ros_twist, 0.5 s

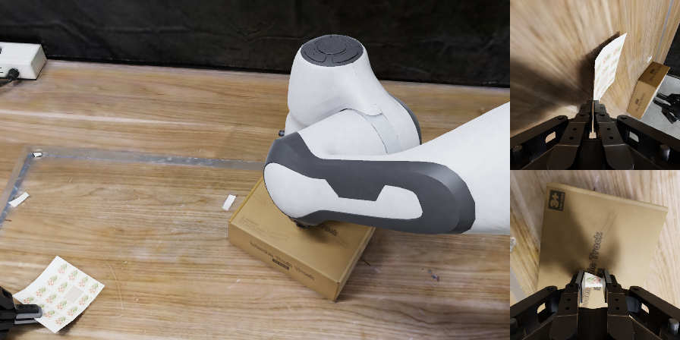R 610 -39 94, -1 1 -100, -96 29 1, 21. L 429 376 35, 34 -78 -53, 56 -29 78, 2. Camera 152 7 794, 61 5 -79, 8 -100 0

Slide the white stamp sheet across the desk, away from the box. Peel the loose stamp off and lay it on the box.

right_twist: {linear: {x: 0.000, y: -0.001, z: -0.002}, angular: {x: 0.00, y: 0.00, z: 0.00}}
right_gripper: {position: 0.009}
left_twist: {linear: {x: 0.000, y: 0.000, z: -0.014}, angular: {x: 0.00, y: 0.00, z: 0.00}}
left_gripper: {position: 0.000}
